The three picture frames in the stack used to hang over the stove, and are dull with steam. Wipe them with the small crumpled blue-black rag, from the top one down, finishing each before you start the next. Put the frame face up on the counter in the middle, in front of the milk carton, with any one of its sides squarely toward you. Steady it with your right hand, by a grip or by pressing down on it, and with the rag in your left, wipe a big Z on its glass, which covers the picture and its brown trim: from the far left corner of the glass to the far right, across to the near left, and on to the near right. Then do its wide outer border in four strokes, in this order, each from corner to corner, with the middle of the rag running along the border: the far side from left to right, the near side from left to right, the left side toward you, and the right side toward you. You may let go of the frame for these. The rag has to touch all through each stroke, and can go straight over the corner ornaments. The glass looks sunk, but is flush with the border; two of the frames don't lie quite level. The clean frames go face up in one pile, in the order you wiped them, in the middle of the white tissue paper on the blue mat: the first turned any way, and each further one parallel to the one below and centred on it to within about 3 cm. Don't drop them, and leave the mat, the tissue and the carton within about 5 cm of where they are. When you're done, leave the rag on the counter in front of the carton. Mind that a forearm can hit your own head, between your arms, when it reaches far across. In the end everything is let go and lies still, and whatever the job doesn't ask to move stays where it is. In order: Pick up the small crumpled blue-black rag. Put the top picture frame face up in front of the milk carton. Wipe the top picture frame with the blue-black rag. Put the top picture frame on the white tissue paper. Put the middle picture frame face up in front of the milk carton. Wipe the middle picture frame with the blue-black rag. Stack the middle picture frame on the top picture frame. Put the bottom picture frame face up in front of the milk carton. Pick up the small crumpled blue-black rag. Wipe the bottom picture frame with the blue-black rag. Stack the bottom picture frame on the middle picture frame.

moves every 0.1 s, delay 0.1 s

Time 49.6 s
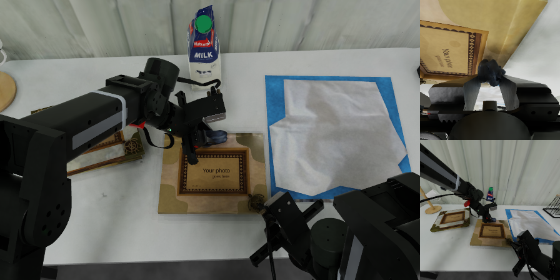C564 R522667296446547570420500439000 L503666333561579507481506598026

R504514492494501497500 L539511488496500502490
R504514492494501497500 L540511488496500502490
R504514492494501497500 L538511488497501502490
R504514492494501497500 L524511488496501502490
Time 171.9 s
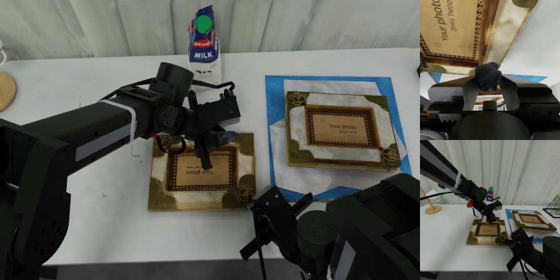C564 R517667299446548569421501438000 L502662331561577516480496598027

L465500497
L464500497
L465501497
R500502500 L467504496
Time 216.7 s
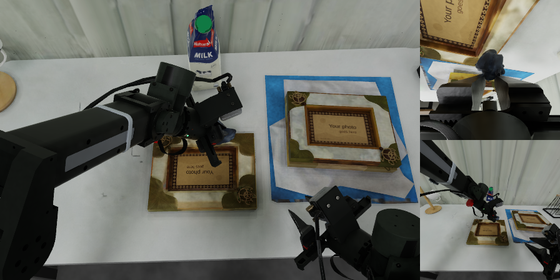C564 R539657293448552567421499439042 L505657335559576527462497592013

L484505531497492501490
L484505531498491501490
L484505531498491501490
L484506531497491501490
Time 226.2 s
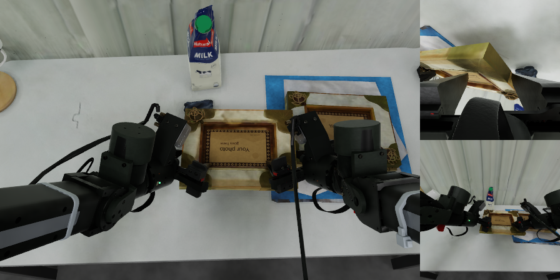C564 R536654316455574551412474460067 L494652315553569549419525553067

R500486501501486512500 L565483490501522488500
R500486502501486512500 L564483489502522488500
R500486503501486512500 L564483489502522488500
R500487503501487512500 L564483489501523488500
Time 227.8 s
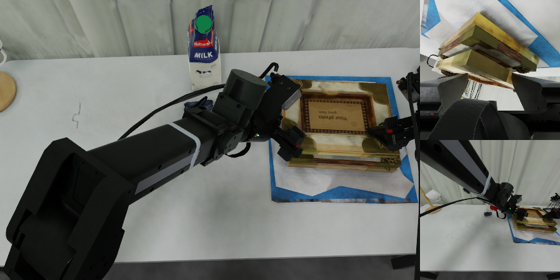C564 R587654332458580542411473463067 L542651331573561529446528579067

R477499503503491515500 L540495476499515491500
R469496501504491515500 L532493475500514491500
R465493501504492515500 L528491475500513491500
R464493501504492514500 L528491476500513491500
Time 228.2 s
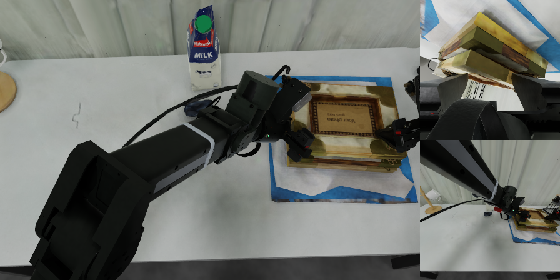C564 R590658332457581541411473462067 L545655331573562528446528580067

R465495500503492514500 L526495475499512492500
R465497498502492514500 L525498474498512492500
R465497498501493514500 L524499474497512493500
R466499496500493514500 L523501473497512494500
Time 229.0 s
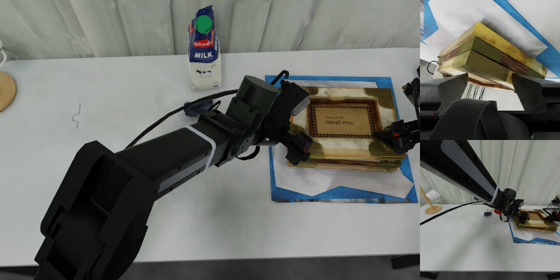C564 R590659332457580541412473462067 L545658330573563527446529579067

R513498500 L489503499
R515496499 L486499501
R510488497 L483488501501499501500
R506482495501500501500 L480478499502498502500
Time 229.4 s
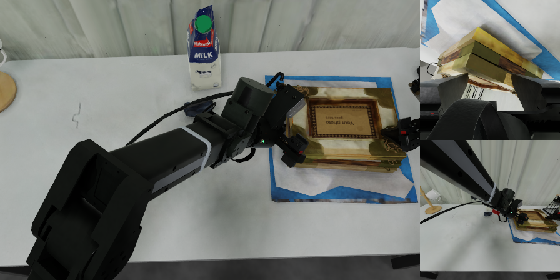C564 R595658333460582542411475463067 L542657329572564527445529578066

R505479490504501499500 L473479498504496503500
R507477487507502498500 L467487496505495505500
R509480485508503497505 L462496496505494506506
R510481485509504496505 L461495497505493505506
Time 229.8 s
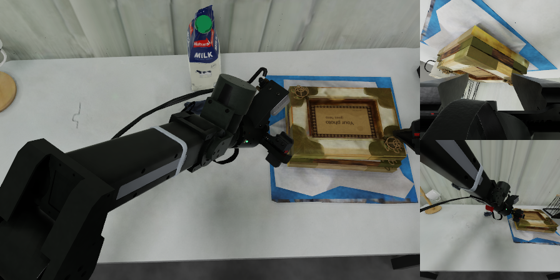C564 R597651328463581546409478464067 L531651327567566533440523576067

R509482485510504496507 L463493498506493504507
R510481486510504496500 L464492498506494505500
R510482486510505496505 L463492497506494505506
R510481486510505496500 L462492497506493505500
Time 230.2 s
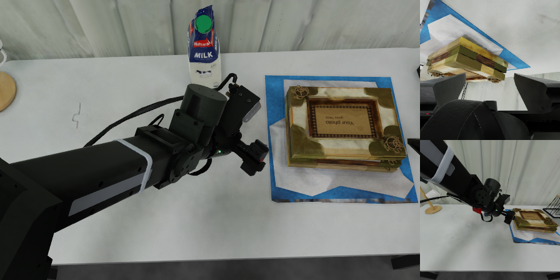C564 R602645321471577557406488469075 L515648324559568543431514571076

R506487492507503498500 L477495499505496503500
R505488493506502499500 L480496500504497503500
R504488491506502499500 L479496498503497503500
R505486491506502498500 L477495498504496504500
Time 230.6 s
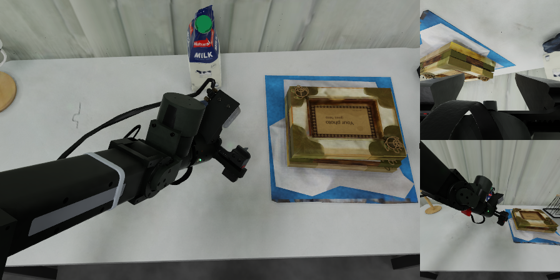C564 R604641316477574563404493472077 L506646322553569549427508568078

R503490496505501499500 L485497501503497502500
R502492497504500500507 L489498500502498502506
R502493496504501500507 L488498499502498502506
R502491496504501499505 L488497500502498502500
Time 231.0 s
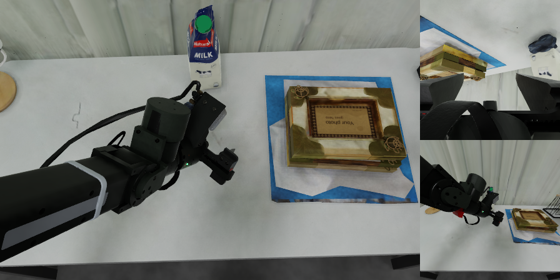C564 R606639314480572567403496475083 L500645321549569553424504565083

R501492497504500499500 L490498501
R501493497504500500500 L491498500502499501500
R501494497503500500500 L491498500
R501493497503500500500 L492498500502499501500
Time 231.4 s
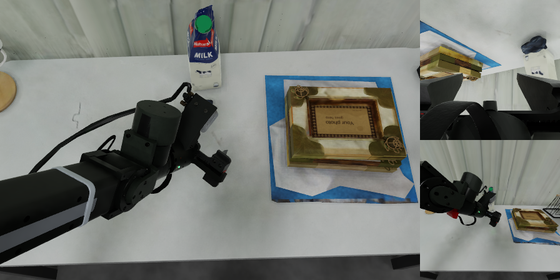C564 R607638313481570569403498476083 L497644321547569555423502564083

R501492497504500499500 L492498501502499502500
R500494499503500500500 L495499501
R499495501 L497499501
R498496501
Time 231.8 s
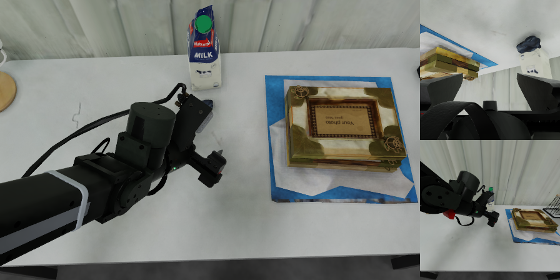C564 R608637312483569570403500477083 L495644320546568557422500563083

R498496501
R498496501
R498496501
R499498501
hold
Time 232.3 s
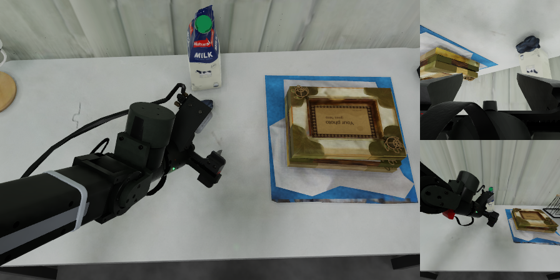C564 R607636312482568571403499477083 L495644320546569557422500563083

hold
hold
hold
hold
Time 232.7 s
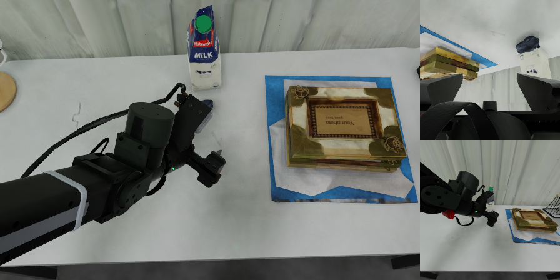C564 R607636312482568571403499476083 L495644321546569557422500563083

hold
hold
hold
hold
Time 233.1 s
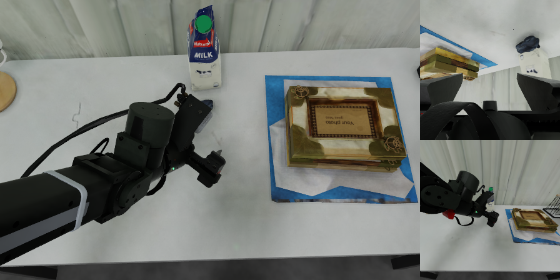C564 R607636312482568571403499476083 L495644321546569557422500563083

hold
hold
hold
hold
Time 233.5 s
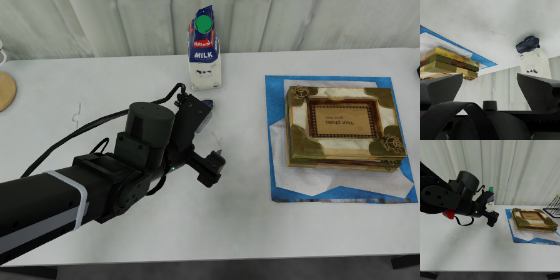C564 R607636312482568571403499476083 L495644321546569557422500563083

done
